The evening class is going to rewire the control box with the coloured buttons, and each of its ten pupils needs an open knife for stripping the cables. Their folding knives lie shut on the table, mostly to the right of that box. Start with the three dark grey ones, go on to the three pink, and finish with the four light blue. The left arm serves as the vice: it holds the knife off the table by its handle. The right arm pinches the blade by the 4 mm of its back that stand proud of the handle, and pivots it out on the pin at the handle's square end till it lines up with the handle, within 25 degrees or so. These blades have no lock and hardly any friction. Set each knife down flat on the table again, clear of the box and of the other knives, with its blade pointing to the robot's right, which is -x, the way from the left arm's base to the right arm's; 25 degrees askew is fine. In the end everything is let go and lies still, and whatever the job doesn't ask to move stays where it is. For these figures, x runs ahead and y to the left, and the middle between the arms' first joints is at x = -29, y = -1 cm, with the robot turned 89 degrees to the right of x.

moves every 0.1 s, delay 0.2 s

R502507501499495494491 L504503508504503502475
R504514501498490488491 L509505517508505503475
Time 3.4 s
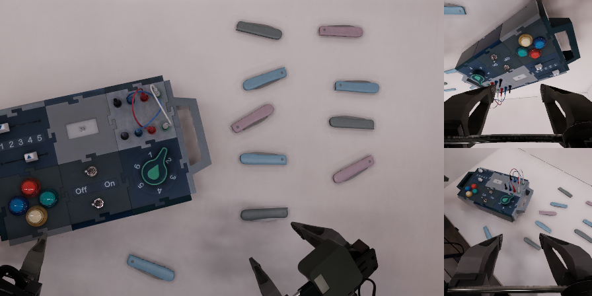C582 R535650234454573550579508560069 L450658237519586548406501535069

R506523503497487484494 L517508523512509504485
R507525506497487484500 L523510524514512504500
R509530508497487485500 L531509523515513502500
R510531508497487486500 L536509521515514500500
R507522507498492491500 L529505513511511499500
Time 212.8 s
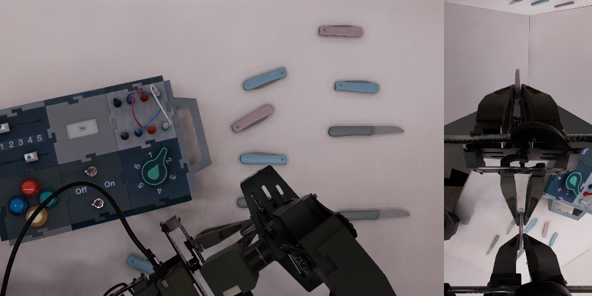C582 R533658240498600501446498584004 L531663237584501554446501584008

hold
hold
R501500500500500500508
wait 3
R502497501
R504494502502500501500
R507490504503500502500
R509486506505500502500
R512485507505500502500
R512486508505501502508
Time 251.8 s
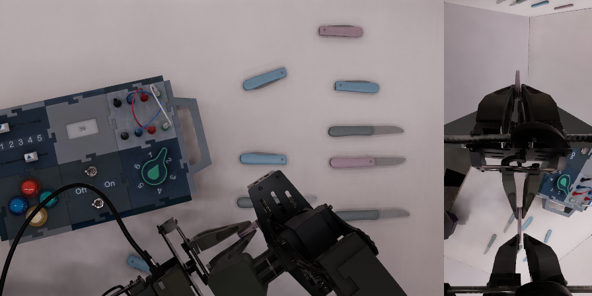C582 R533653240494600507446491584006 L530663236584502554446502584008

R500505499 L502498502
R500502500 L503498502
L503499502
R499503499 L503498502
R499502500 L502499501
R499502500 L502499501
R500502499 L502499501
R500502500 L502499502
R500502500 L502499502
L502499501
R499502499 L502499502
R499502499 L502499502
R500502500 L502498502
L502499502
L502499502
L502499502
L502498502
L502499502
L502499501
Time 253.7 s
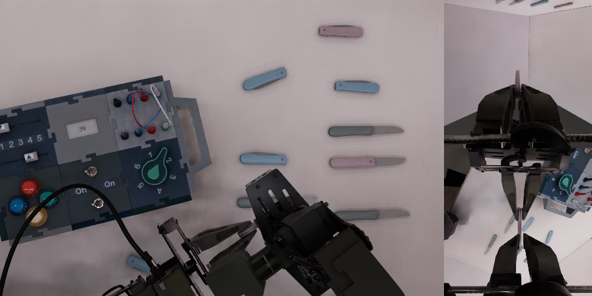C582 R533654240495600505446493584006 L530663236584502554446501584008

L502499502
L502499502
L502498502
L502499501
L502498502
R498502498499500499500 L502498501
R498504498 L502499501
R497508498498500498500 L501499502
R499509499497500498500 L501499502
R500508499497500498500 L502499501
R499507499498500498500 L502499501
R499507499498500498500 L502499501
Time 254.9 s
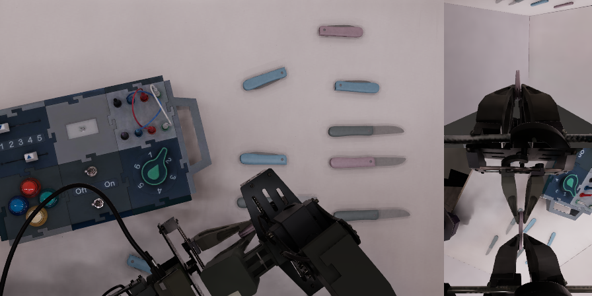C582 R532657240497600502446497584006 L530663236584502554446501584008

R500507499498500498500
R500507500
R499504500499500499495 L501499502
R500503500499500500495 L501498501
R500502499 L501497501
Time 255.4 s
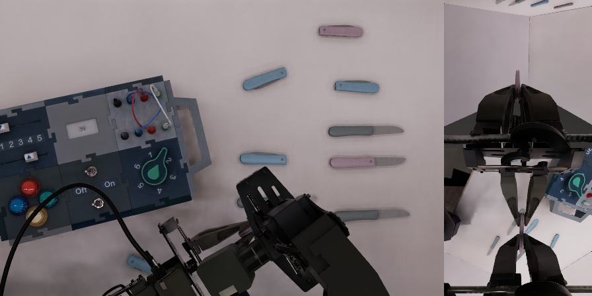C582 R532659240499600500446500584004 L530663236584502554446501584008

L501496501
L501496501
L501497501
L501496501
L501496501
L501496501
L501495501
L501495501
L501495501
L501495501
L501495501
L501495501
L501496501
L501495501
L501496501
L501495501
L501495501
L501496501
L501496501
L500496502
L501496501
L501496500
L501496501
L500496502
L501496501
L501495501
L501495501
R500497500501501500508 L501496501
R501494500502501501500 L501496501
R502489501504500502500 L501496502
R504485503505500503500 L501496501
R508482505506501503500 L500498502
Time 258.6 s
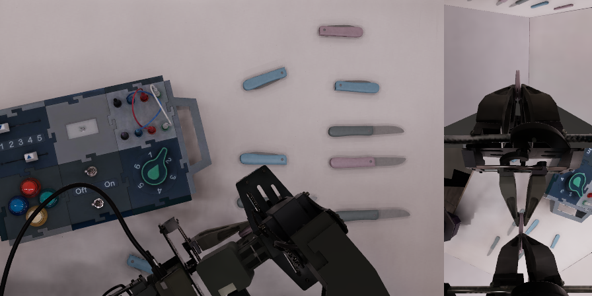C582 R532659240499600499446500584002 L530664236584502554446501584008

R511481507506501503500
R514483509506501503500 L498503500
R516484511506501502500 L498504500
R514489510505502501516 L498504501
R511493509504503500516 L498504501
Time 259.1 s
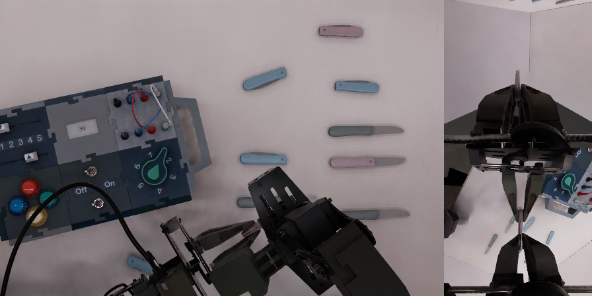C582 R534654241494600504445494583002 L531662237585500553447501585008

R508495506503502500510 L498503500
R505496504 L498503500
R505496504 L498503500
R505497505 L498503500
R504497504 L498502500
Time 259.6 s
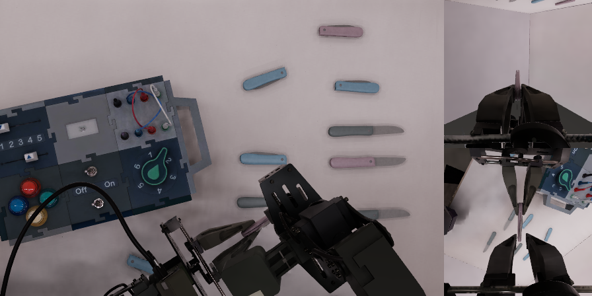C582 R536652242494600506445491583017 L531662237584500554446501584008

R501500502501502499500 L498502501
R497503501500502499500 L498502500
R496506499499502498500 L498502500
R494507498498501498500 L498502500
R495506498 L498502500
R496505499499501498500 L498502500
R497503500 L498502500
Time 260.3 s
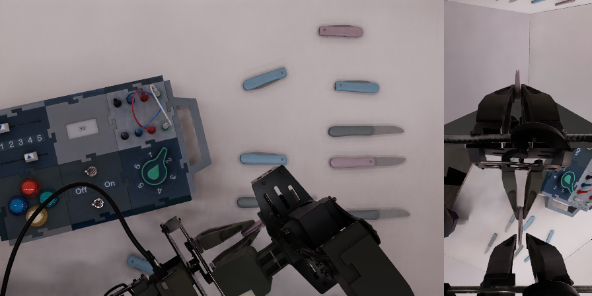C582 R535654241495600504446494584017 L531662237584500554446501584008

R497504500 L498502500
R497504501500501499500 L498503500
R498503501 L498502500
R500501502500502499495 L498503500
R501500502501502499495 L498502500
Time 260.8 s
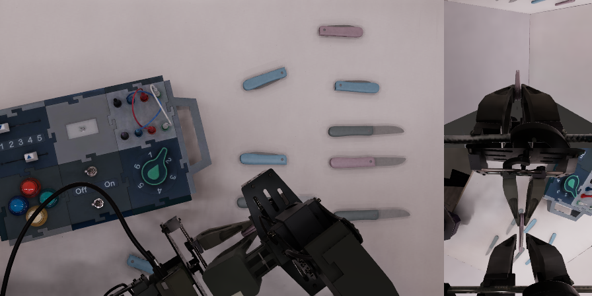C582 R533657239497600501445497584017 L531662237584500554446501584008

R501499503501501499495 L498502500
R502499503501501499495 L498503500
R501499503502501500495 L498502500
R502498504 L498502500
R501498504 L498502501
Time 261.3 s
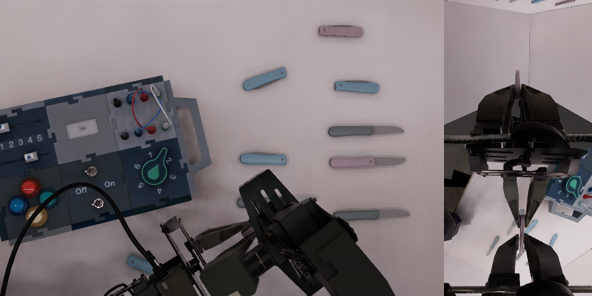C582 R532657239497600500445498584007 L531662237584500554446501584008

R502498503 L497502501
R502498503 L498502501
R502498503 L498502502
R502498502501501499496 L497503501
R502498503 L498502501
R502498503 L498502501
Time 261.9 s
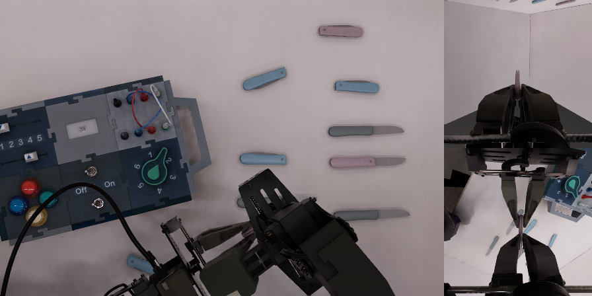C582 R532657239497600501445498584003 L531662236585500553447501585008

R502498503 L498503501
R502498504 L497502501
R501498503502501500508 L497502501
R502498503 L497502501
R501498503 L497502502
R502498503 L497502501
R502498503 L498502502
R502498503 L498502501
R502498503 L498502501
R502498503 L498502501
R502498503 L498502501
R502498502 L498502501
R502498502 L498502501
R502498502 L498502501
R501498501 L498502501
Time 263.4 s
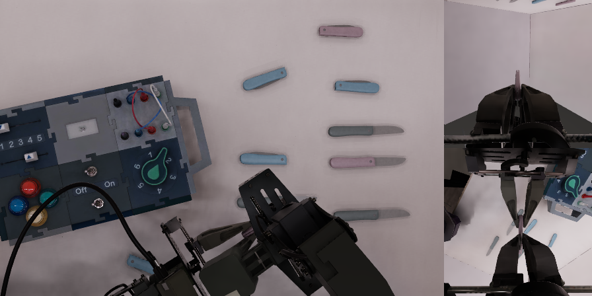C582 R532657239497600501446498584002 L531662236585500553447501585008

R502498502 L498502501
R501498501 L498502500
R501498501 L498502501
R502498502 L498502501
R502498502 L498502501
R502498502 L498502501
R501498502 L498502501
R501498501 L498501502
R502499501 L498502501
R502498502 L498501501
R501498501
R501498501 L498502501
R503495502 L498501501
R505492504503500501500
R510486508505500502500 L498501501
R516483511506501503500 L499502501
R522484514506501502508 L498503501
R526486517506502501500 L499503501
R529492517505502500500
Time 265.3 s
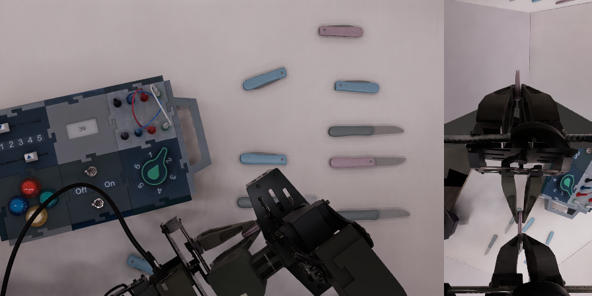C582 R534654241494600505446493584004 L531662237584500554446501584008

R530496519504502499508 L499501501
R531503518502502497500
R530508517500502497500
R525514514497501497500 L499498501
R522518512496501497500 L500497501
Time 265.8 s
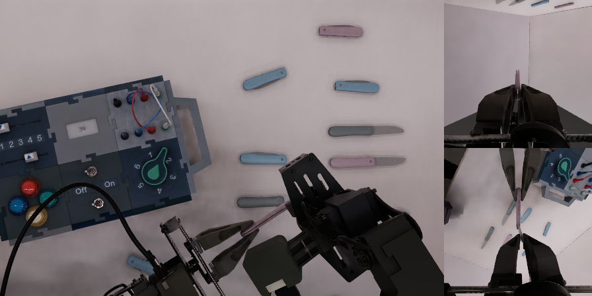C582 R543652247493599509446489583005 L531663237584502554446501584008

R517522510495501497500 L501497500
R513523508494501497500 L501496501
R508517504495500498500 L501497500
R504515502495500498500 L501497500
R502515501495500499500 L501497500
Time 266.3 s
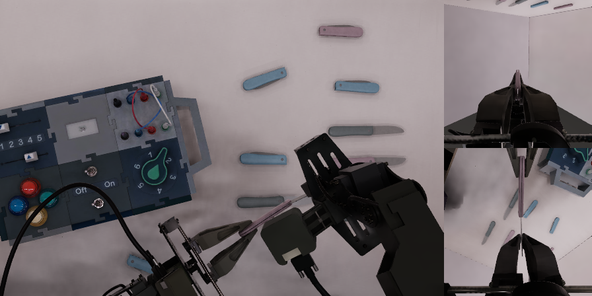C582 R550659251498600504446495584003 L530663237584502554446501584008

R502515501495500499500 L501498500
R502511501497500499500 L501497501
R501509501497500499500 L501498501
R500509500 L502497500
R499510499497500499500 L501497500
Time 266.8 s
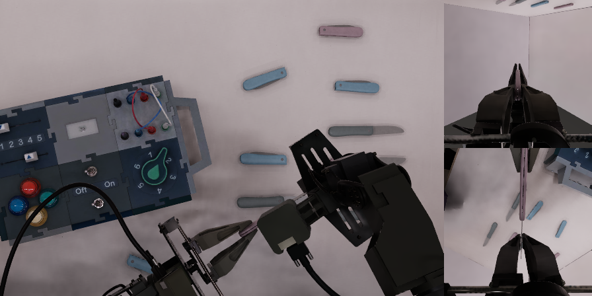C582 R551665252500600498446501584003 L530663237584502554446501584008

R498509498497500499500 L501497500
R499507498 L502497500
R499506498 L501497500
R498507498497500499500 L501496501
R498506498498500499528 L502496500
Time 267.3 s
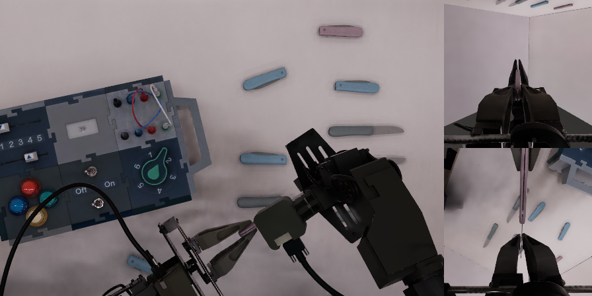C582 R550667252501600496446504584003 L530664237584502554446501584008

R498504498498500500528 L502496500
R499502499499500500517 L502496499
R500502498 L503497498
L503497498
L503497498
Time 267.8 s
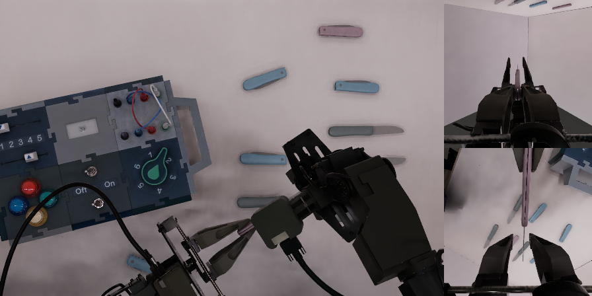C582 R550669251501600494446506584030 L530663237584502555445501584008

L504497498
L503497498
L503496498
L503498498
L503497498
L503497498
L503497498
L503497498
L503498497
L503497497
L503497498
L503497497
L503497498
L503498498
L503497497
L503497498
L503497497
L503497497
L503497498
L503497498
L503497498
L503497498
L504497498
L503497498
L502497499
L502497499
R498489500503500501517 L503498499
R494478498505500502517 L502497499
R486470494507501502510 L502498499518501510493
R479466491508501503500 L502498499535501520493
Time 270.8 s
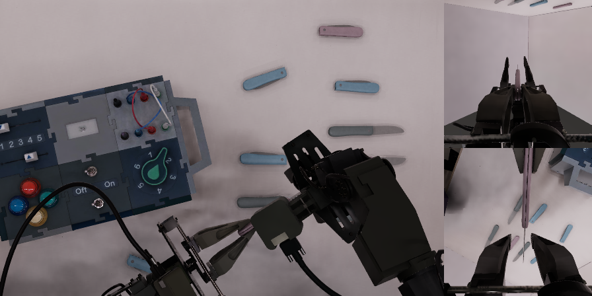C582 R550668251501600494446505584041 L530663237584502554446501584008

R482475493507500502500 L502499499531500518493
R481484493504499502500 L501498500532500518493
R480492492 L501498500534500519493
R479495491 L501498500533500518493
R483500492500500500500 L501499500531500517493
